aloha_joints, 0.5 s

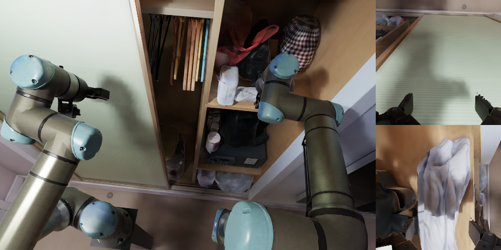R joints 81 -99 110 -125 -87 -95, 529 -240 822, 39 -2 -92, -92 5 -39, 80. L joints 73 -128 113 -103 -83 -15, 365 366 931, 48 0 -88, -2 100 0, 88. Camera -97 2 1578, 51 3 -86, 10 -99 2
[1.281, -2.230, 1.974, -1.801, -1.440, -0.265, 1.00, 1.408, -1.735, 1.927, -2.178, -1.527, -1.661, 0.92]

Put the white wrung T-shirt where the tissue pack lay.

[1.281, -2.230, 1.974, -1.801, -1.440, -0.265, 1.00, 1.409, -1.723, 1.939, -2.201, -1.527, -1.661, 0.92]
